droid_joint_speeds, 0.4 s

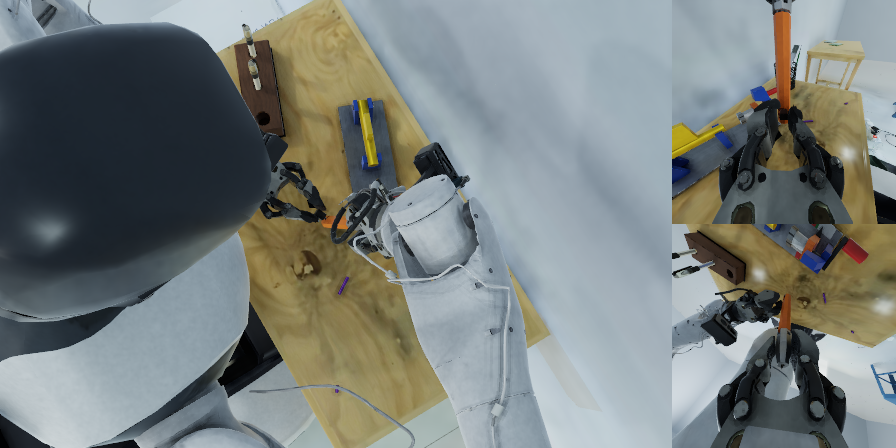R joints 9 -47 -15 -116 51 53 44, 275 -54 232, -19 33 -92, 8 -93 -35, 20. L joints 75 -48 -14 -90 68 3 40, 241 7 116, 46 -89 0, -89 -46 0, 10. Camera 155 -197 1359, 8 14 -99, 86 -51 0

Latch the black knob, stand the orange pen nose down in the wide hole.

[-0.01, 0.01, 0.00, -0.01, 0.02, 0.01, -0.03, 0.63, 0.00, 0.00, 0.00, 0.00, 0.00, 0.00, 0.00, 1.00]
